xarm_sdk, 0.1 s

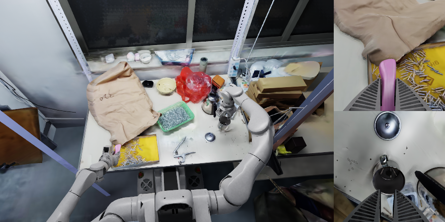R 617 -426 148, 14 -19 -97, 81 58 0, 25. L 428 354 89, 63 -7 -77, -12 -99 0, 27. Camera -136 13 1378, 56 -1 -83, -7 -100 -3
right.set_servo_cartesian([616.7, -425.9, 148.2, -179.8, 13.7, 125.8])
right.set_gripper_position(179)
left.set_servo_cartesian([427.6, 354.0, 89.2, -179.9, -39.5, -6.7])
left.set_gripper_position(191)

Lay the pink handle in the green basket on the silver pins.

right.set_gripper_position(173)
left.set_servo_cartesian([429.8, 330.7, 95.8, -179.9, -39.9, -7.1])
left.set_gripper_position(0)
